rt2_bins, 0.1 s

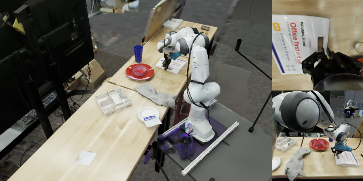R 563 -259 15, -2 6 -100, -27 96 7, 18. Camera -609 1066 1231, 59 -49 -65, -64 -77 0

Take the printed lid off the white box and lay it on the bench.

0 128 128 128 128 128 128 165
